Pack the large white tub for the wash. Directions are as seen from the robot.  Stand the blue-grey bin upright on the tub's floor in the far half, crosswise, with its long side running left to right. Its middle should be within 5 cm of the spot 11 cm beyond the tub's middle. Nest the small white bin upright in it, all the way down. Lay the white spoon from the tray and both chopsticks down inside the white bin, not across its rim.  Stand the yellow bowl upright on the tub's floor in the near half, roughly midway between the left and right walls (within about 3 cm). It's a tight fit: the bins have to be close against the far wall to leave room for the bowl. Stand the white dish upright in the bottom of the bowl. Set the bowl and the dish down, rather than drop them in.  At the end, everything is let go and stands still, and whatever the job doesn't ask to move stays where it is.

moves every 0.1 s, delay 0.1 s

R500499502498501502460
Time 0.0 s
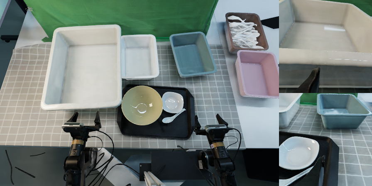C568 R583700301493533594599495509100 L439698304503524597599489499100

R501499504495502504460
R501497511490505509460
R501492517487508514478
R502490526485512518491
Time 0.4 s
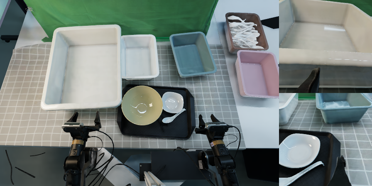C568 R583701303494544590600503505046 L439698304503524597599489499100

R502490532483515521500
R502493540482519524500
R502494545481522525500
R503497553481526526500
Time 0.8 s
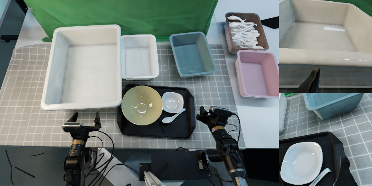C568 R584700313496559580596525486045 L439698304503524597599489499100

R504500558481529527500
R504506565481532528500
R504509570481535529500
R505512575483540530500
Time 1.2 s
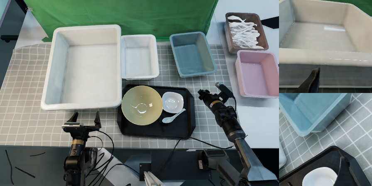C568 R585700333500575566574544450045 L439698304503524597599489499100

R505514576484543530500
R505515564487539525500
R505515550489532520500
R504511527493520512500
